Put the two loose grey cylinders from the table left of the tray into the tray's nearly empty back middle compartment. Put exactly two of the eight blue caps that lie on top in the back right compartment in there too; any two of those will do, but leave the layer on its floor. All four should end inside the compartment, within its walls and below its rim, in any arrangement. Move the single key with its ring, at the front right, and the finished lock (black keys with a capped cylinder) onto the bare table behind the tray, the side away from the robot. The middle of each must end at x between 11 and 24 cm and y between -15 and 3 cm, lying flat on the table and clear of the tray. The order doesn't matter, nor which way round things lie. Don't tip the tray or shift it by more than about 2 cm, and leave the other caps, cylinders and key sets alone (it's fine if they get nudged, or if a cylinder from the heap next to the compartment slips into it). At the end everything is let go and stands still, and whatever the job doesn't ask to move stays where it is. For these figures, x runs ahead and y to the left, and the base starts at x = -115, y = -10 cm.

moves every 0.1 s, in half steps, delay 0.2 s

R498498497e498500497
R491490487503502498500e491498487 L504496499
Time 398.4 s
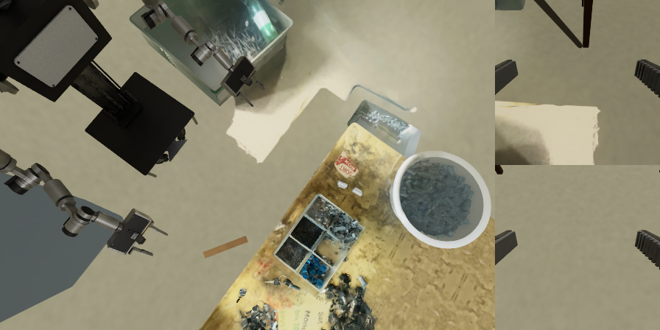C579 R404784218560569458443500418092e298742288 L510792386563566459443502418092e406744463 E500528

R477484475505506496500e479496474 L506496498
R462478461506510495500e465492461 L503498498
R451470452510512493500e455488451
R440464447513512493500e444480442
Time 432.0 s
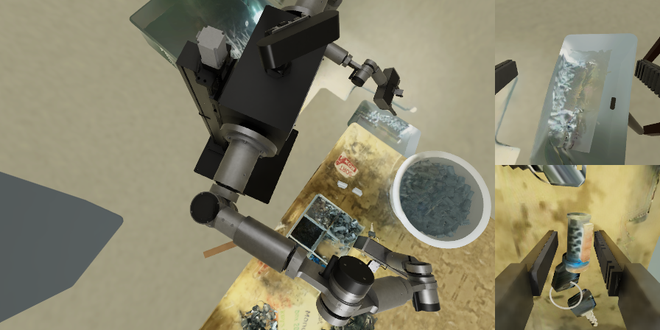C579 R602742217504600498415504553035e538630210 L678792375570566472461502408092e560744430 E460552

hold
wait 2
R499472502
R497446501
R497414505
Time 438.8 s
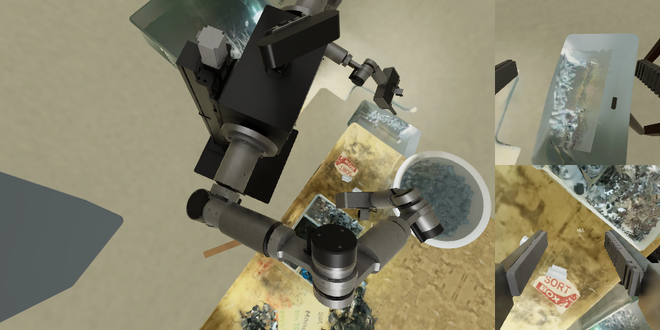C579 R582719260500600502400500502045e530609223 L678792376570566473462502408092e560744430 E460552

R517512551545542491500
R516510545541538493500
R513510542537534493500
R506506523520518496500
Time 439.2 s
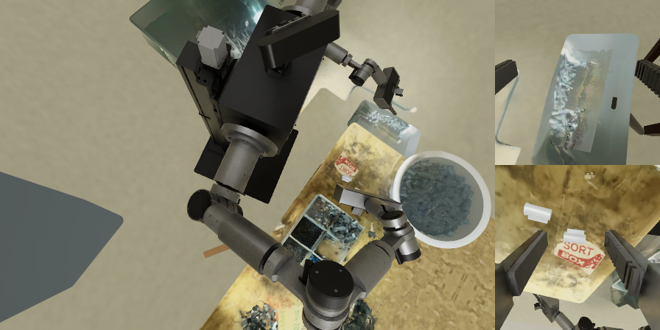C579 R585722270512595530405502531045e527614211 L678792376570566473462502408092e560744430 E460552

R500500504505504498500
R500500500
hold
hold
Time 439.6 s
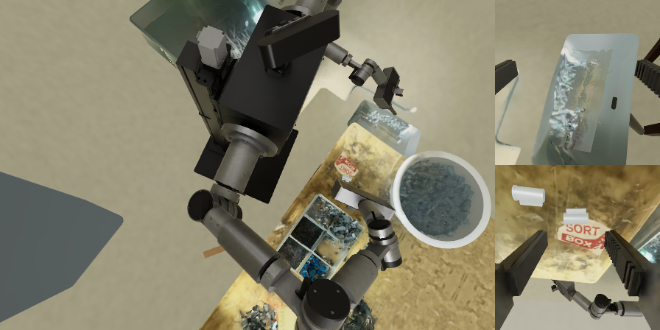C579 R586723274518590540409499542045e525617206 L678792376570566473462502408092e560744430 E460552

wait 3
R505520512495500502500
R509540522488500505500
R510554529486500506500
R513560528486502506500
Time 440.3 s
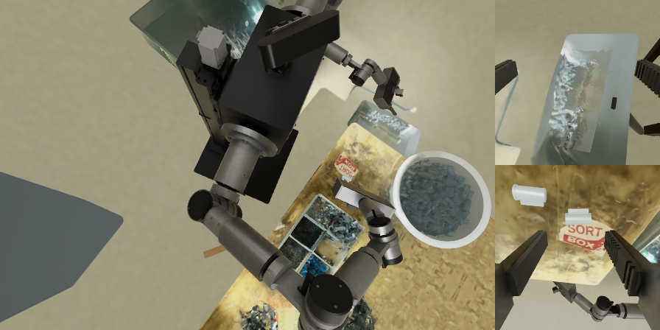C579 R587725276517591538409500542045e528617209 L678792376570566473462502408092e560744430 E460552

R510556525491500505500
R507550521
R505538513
R502528510
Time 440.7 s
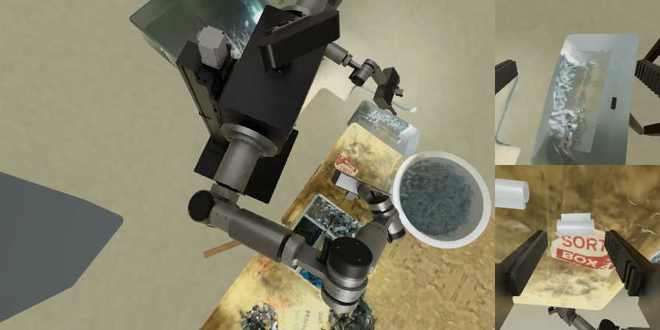C579 R590737281514594531409500543045e538620220 L678792376570565473462502408092e560744430 E460552

R502514505
R501504503
hold
hold
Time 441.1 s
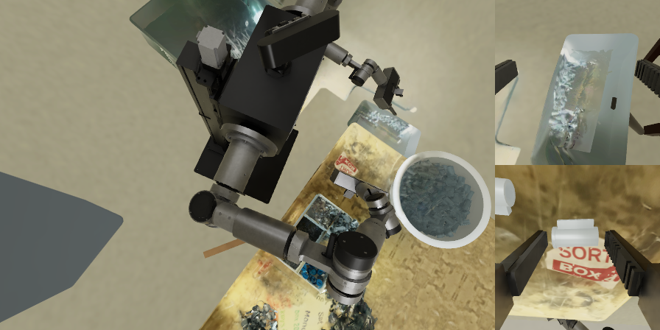C579 R590742283514594531409499542045e541623221 L678792376570565473462502408092e560744430 E460552

hold
R500500500500500500460
R500500500500500500460
R500500500500500500465
R500500500500500500468
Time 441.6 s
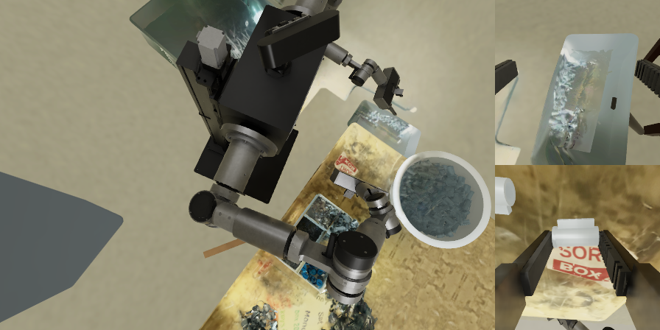C579 R590742283514594531409500542034e541623222 L678792376570565473462502408092e560744430 E460552

R498500499500500500468
R500500500500500500468
R495474491
R491448482
R490416471
R486396464
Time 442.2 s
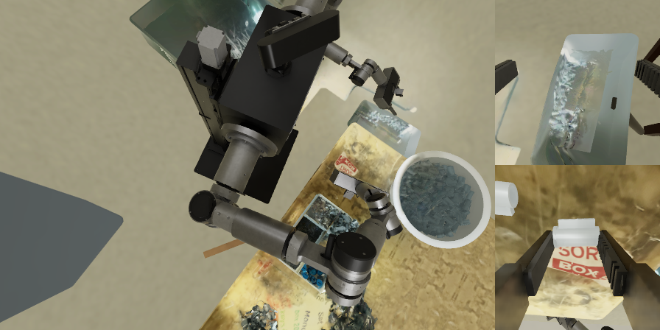C579 R589739282514594530409500542032e538621220 L678792376570565473462502408092e560744430 E460552

R484416441495482497490
R478444422491464496490
R473474405487450496490
R474492398484440497490
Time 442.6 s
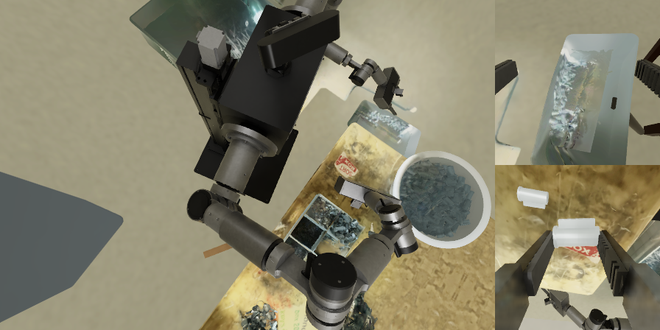C579 R586721272512595529406501533032e528613213 L678792376570565473462502408092e560744430 E460552

R473502396484440497490
R473502396484440497490
R473502396482438496490
R473502396482438496490
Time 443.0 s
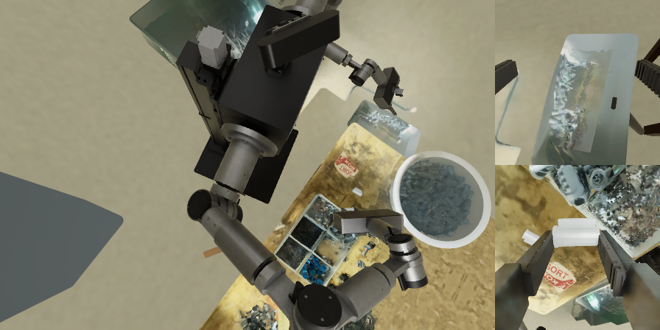C579 R580719250503598521401506488032e521615203 L678792376570565473462502408092e560744430 E460552

R473500396484440497490
R473500396484440497490
R478510409485446495490
R481518421487450496490
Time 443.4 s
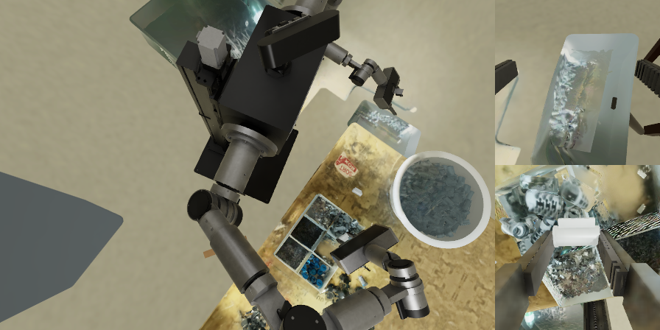C579 R574720228499600509418504443032e515618197 L678792376570565473462502408092e560744430 E460552

R487530449492470498490
R493542474498492499490
R496528489
R499506497
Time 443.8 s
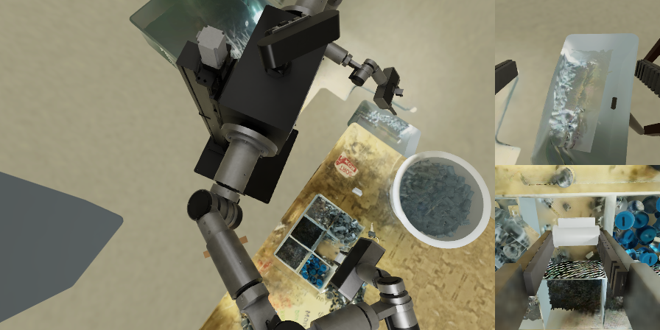C579 R571725214500600501438501422032e510620192 L678792376570565473462502408092e560744430 E460552

hold
hold
R505522498497496501490
R510542498497494501490
R505550498
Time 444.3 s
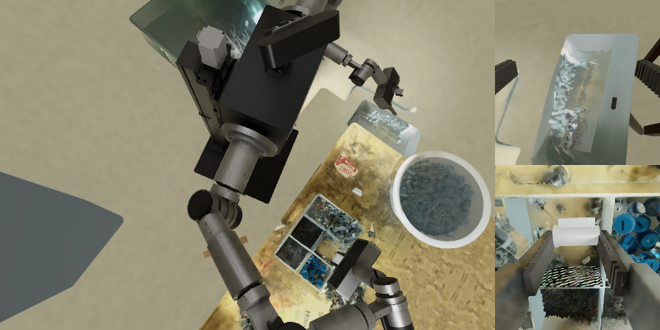C579 R571728213500600501438500421032e511622191 L678792376570565473462502408092e560744430 E460552

R501548498
R500542500
R500534500
R499518502
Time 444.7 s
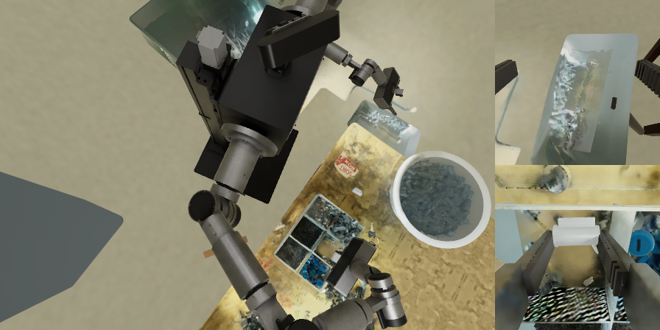C579 R572737213500600500440500420032e514625191 L678792376570565473462502408092e560744430 E460552

hold
hold
hold
hold
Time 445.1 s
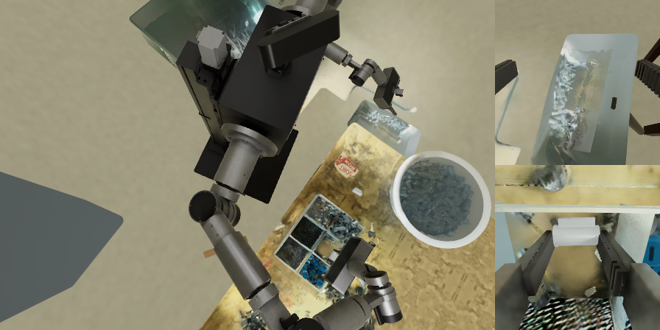C579 R572741213499600500440500420032e516627191 L678792376570565473462502408092e560744430 E460552

R500500500500500500514
R500498500500500500506
hold
hold
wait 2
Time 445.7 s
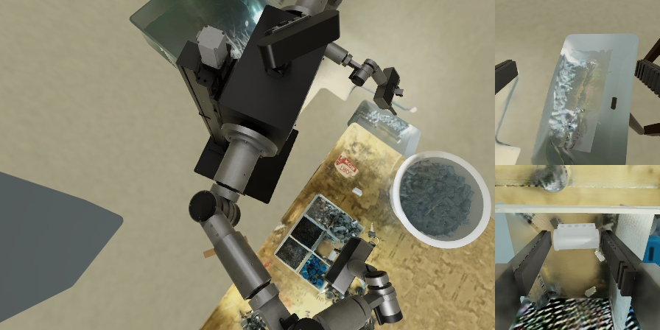C579 R572741213500600500440500420039e516627191 L678792376570565473462502408092e560744430 E460552

hold
R500470500
R500440500
R506412510
R510396520499498497500
R516430530503470486500
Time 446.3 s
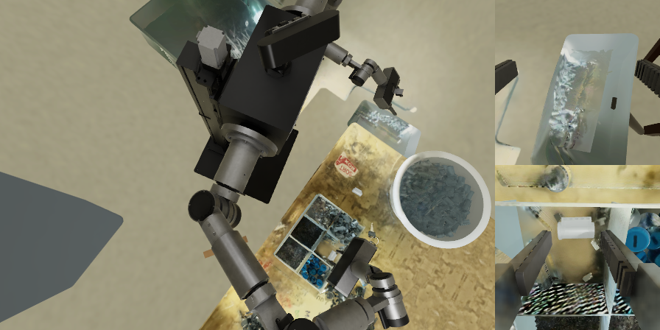C579 R572732213499600499440499420038e513624191 L678792376570565473462502408092e560744430 E460552

R521470539506444474500
R524492547505440471500
R526498555505440471500
R526502557507440472500
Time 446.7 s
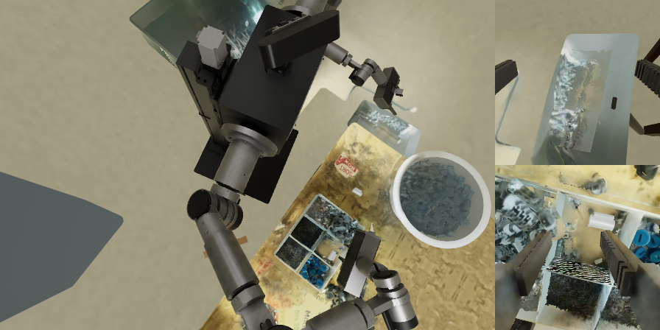C579 R575720221511599504464507407038e507620191 L678792376570565473462502408092e560744430 E460552

R526504557507440472500
R526506560507440472500
R526506560507440472500
R526504560507440472500
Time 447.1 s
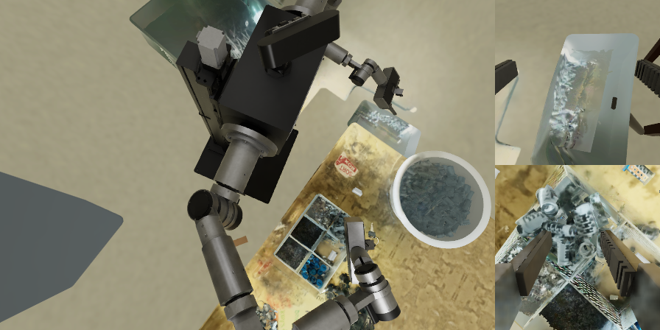C579 R581721234527595517513514402038e503625186 L678792376570565473462502408092e560744430 E460552

R525504559507440472500
R525506559507440472500
R524506561509440473500
R522506555507446477500
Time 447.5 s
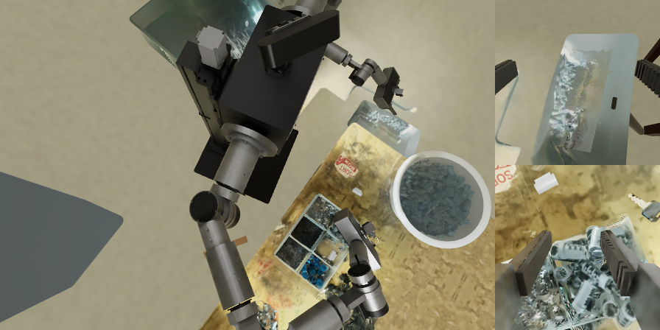C579 R587722246534587536559510420038e503636181 L678792376570565473462502408092e560744430 E460552

R519506547505454480500
R509504527503476488500
R503502508
hold
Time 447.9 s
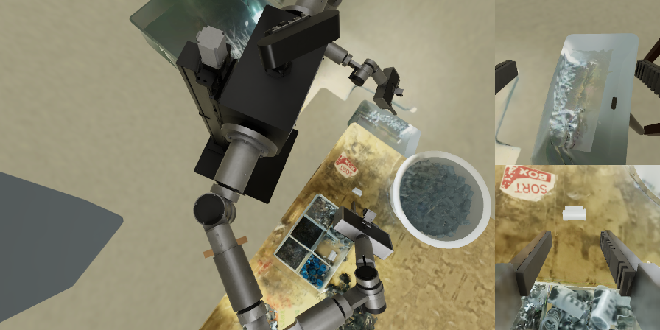C579 R591723257532579552585500447038e508647179 L678792376570565473462502408092e560744430 E460552

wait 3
R510520516499498502507
R521540530499496502507
R525552541
R525558544
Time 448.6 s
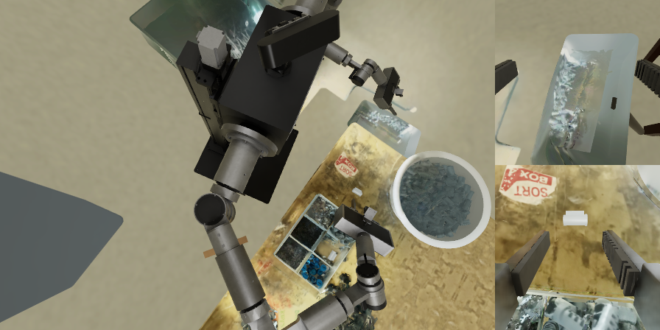C579 R593725259531579553586501448043e511649180 L678792376570565473462502408092e560744430 E460552

R521556539
R518550536
R514538527
R510528520
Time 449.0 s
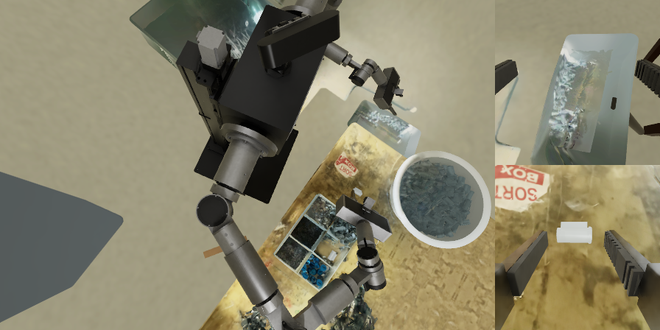C579 R598736267531579553586501449044e520654184 L678792376570565472462502408092e560744430 E460552

R505514509
R501504503
hold
hold
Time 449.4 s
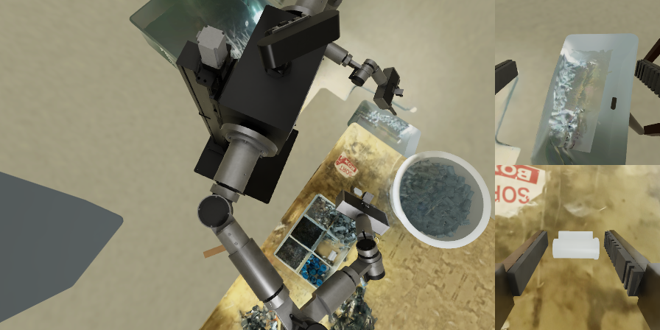C579 R600741271530579553586501449044e524657187 L678792376570565472462502408092e560744430 E460552

R500500500500500500460
R499500502500500500460
R500500500500500500466
R500500500500500500468
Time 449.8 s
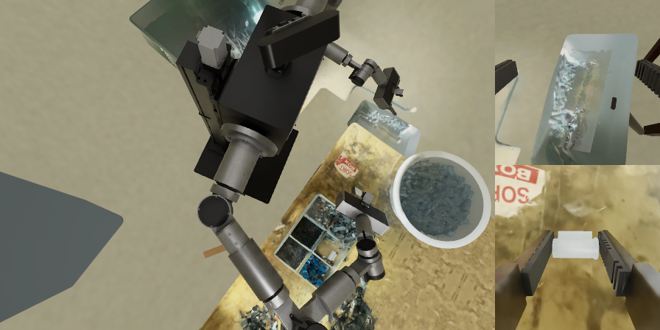C579 R600741271531579553586501449033e524657187 L678792376570565472462502408092e560744430 E460552

R500500500500500500468
R500500500500500500468
R492478485
R483456472
R476432453
R468416442
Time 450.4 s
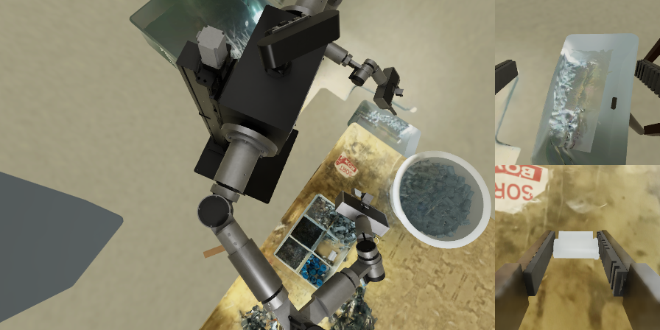C579 R598739269530579553586501450032e522655185 L678792376570565473462502408092e560744430 E460552

R465420434499506502490
R462430432499514506490
R466458441497534514490
R473482451496552522490
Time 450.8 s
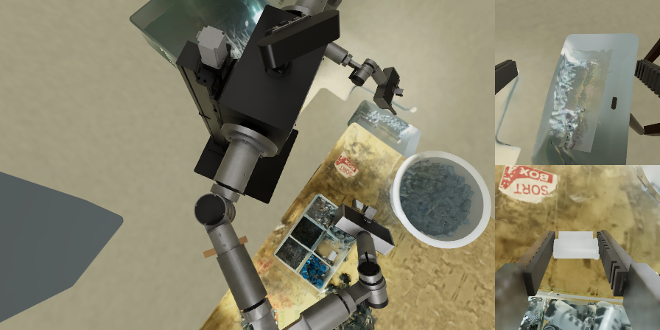C579 R592723257531580552585502447032e510647180 L678792376570565473462502408092e560744430 E460552

R469494454492556525490
R470498452492556525490
R468500451493556523490
R469500449492558525490
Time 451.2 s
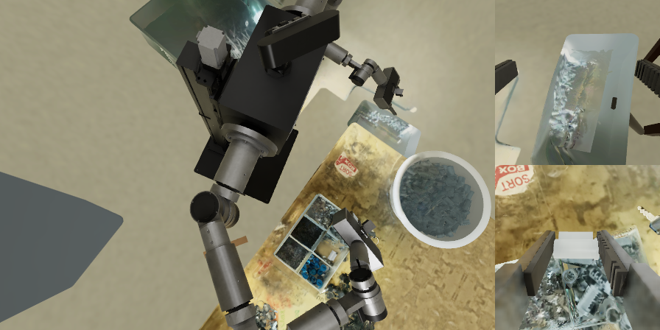C579 R585719246533587537557513419032e501635180 L678792376570565473462502408092e560744430 E460552

R468500451494558526490e497442530
R468500451494556526490
R468500451494556526490
R467500453494556526490
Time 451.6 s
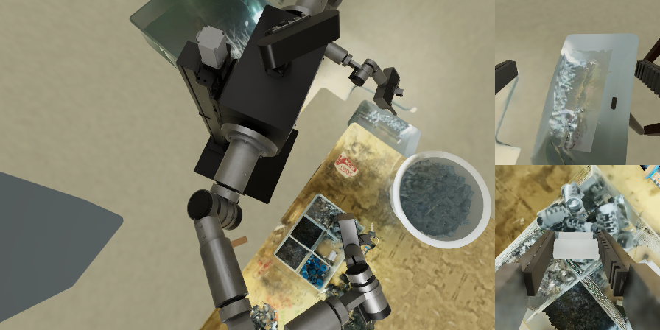C579 R578720235528594519514516402032e500624185 L678792376570565473462502408092e560744430 E460552

R466502452494558526490
R465504449494558526490
R468510456494556526490
R473516464493556528490
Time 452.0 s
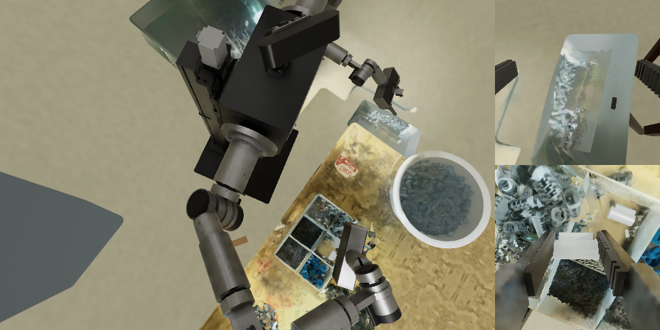C579 R571720225514599506468510406032e502618190 L678792376570565473462502408092e560744430 E460552

R483530476497534516490
R489542486497510505490
R493526492
R498506499
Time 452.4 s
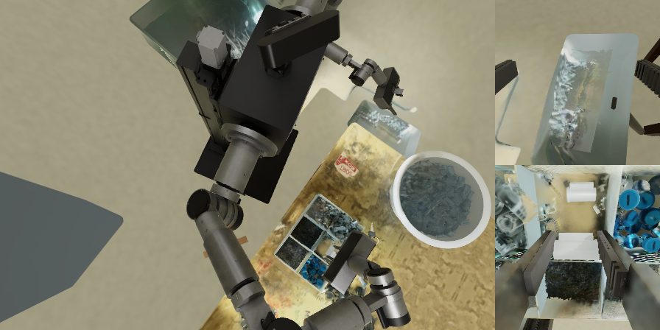C579 R566725218500600500440500420032e508616193 L678792376570565473462502408092e560744430 E460552

hold
hold
R508520493501502498490
R515540487503504499490
R509548491
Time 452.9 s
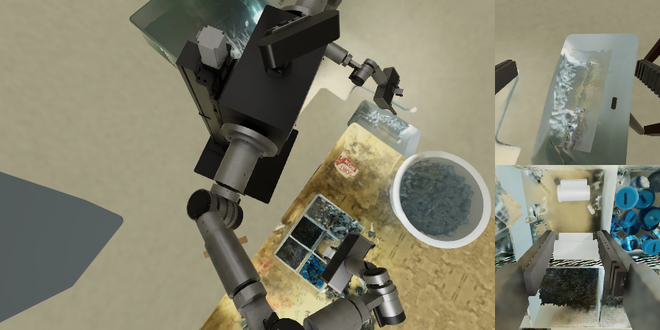C579 R566728217500600500439500421032e509618193 L678792376570565473462502408092e560744430 E460552

R504546497
R500538500
R500532500
R500516500
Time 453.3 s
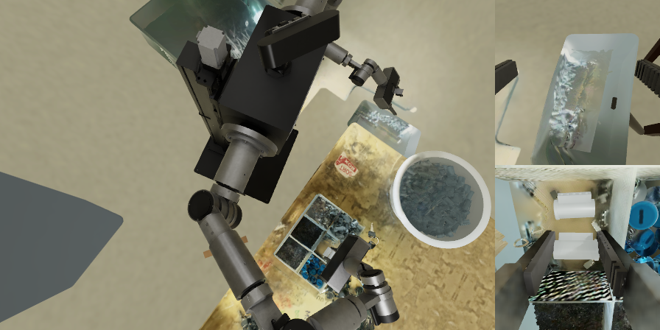C579 R567736216500600501438501422032e512622191 L678792376570565473462502408092e560744430 E460552

R500504500
hold
hold
hold
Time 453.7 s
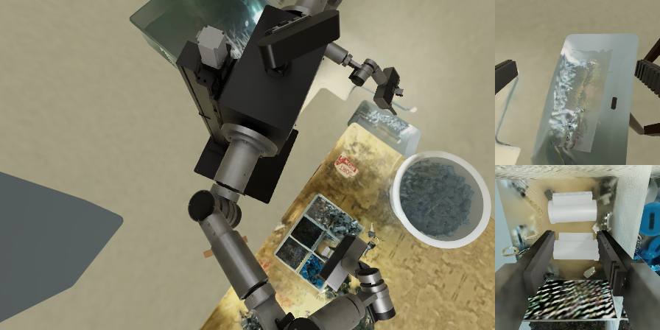C579 R567740216500600501438501422032e513624191 L678792376570565473462502408092e560744430 E460552

hold
R500500500500500500514
R500500500500500500506
hold
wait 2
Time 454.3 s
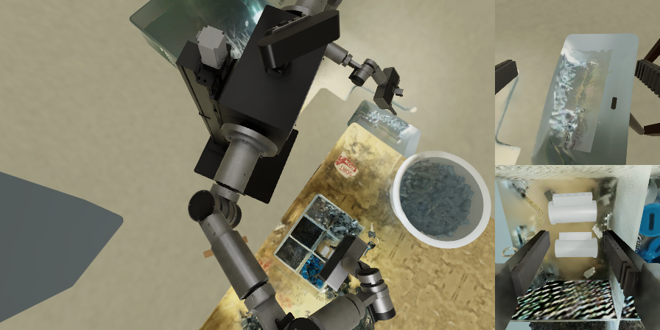C579 R567740216500600501438501422040e513624191 L678792376570565473462502408092e560744430 E460552

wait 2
R500474500
R500448500
R487432489
R475424479
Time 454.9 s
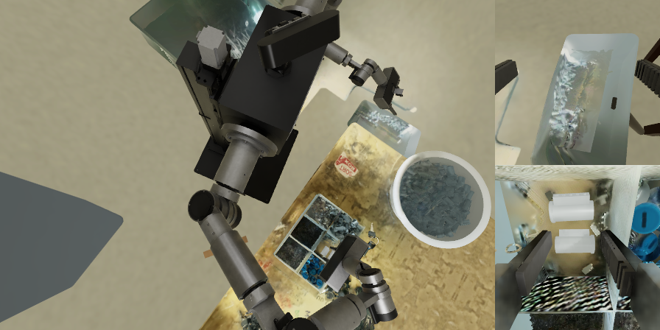C579 R567736216500600501438500421038e512622191 L678792376570565473462502408092e560744430 E460552

R460452467
R451482460498500499500
R453496464
R464496469
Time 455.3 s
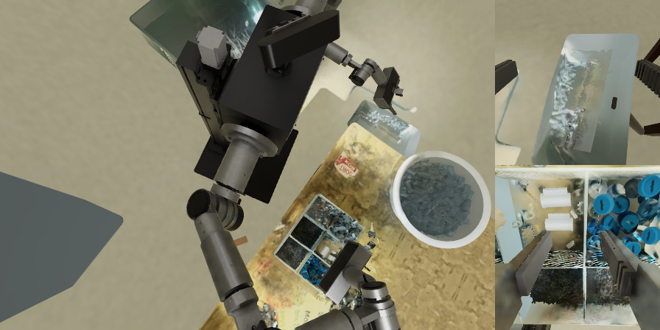C579 R561724211500600501438501421038e502617190 L678792376570565473462502408092e560744430 E460552

R481498484
R495500496
hold
hold
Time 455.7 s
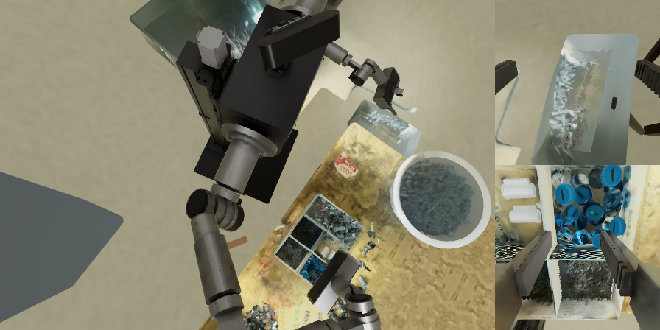C579 R555724206500600500438500422038e494618187 L678792376570565473462502408092e560744430 E460552

R496522505499498502487
R491546509499496502487
R491550509500496500493
R494544508
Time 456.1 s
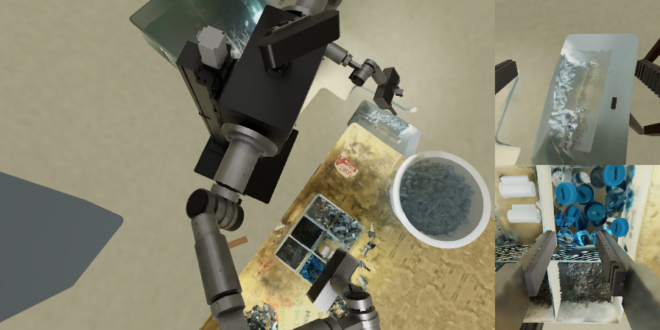C579 R554727206500600500439500421029e495618187 L678792376570565473462502408092e560744430 E460552

R496536507
R499530506
R505524503
R511522501
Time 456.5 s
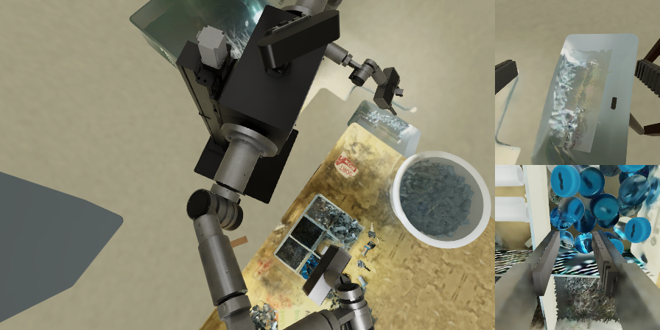C579 R553736208500600500440500420025e498621186 L678792376570565473462502408092e560744430 E460552

R516512494
R520502490
R512500493
hold
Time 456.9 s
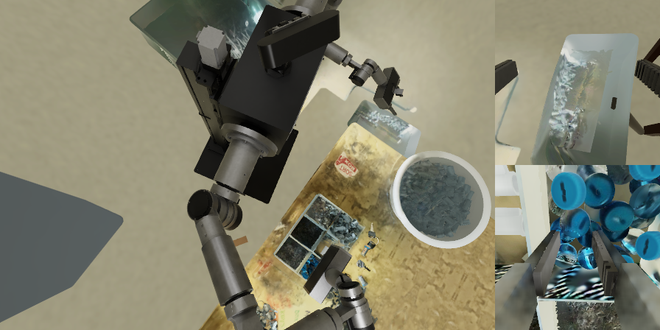C579 R556739207500600500440500420025e501623186 L678792376570565473462502408092e560744430 E460552

hold
hold
R500500500500498500474
R500500500500498500474
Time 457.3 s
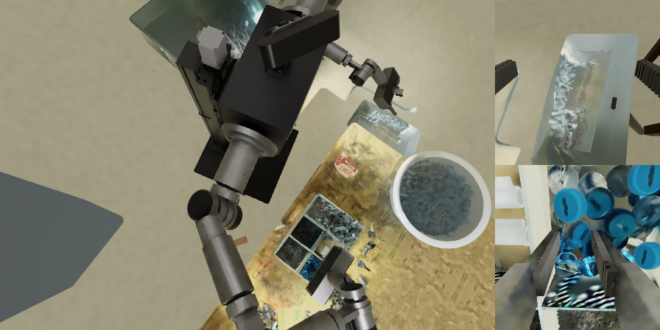C579 R557739206500600499440500420025e502623186 L678792376570565473462502408092e560744430 E460552

R500500500500500500482
R500500500500500500482
R500500500500500500482
R498468499
R496438500
R509434536
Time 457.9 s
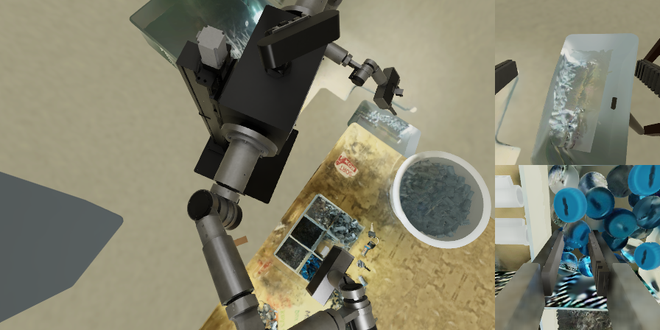C579 R557738206500600499440499420019e502622187 L678792376570565473462502408092e560744430 E460552

R521442570
R521492570500496500490
R519536558
R508554530
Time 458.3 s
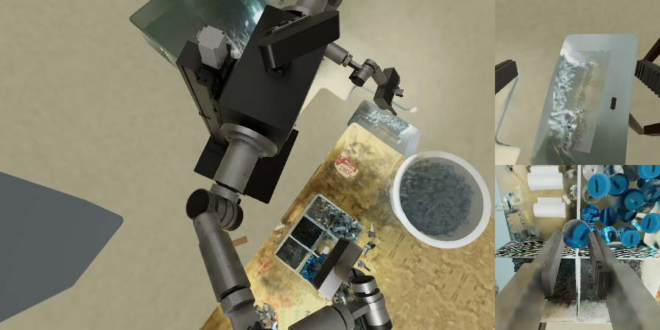C579 R559727215500600500440500420019e502617190 L678792376570565472462502408092e560744430 E460552

R501554507
R498546499
R499538502
R499520502
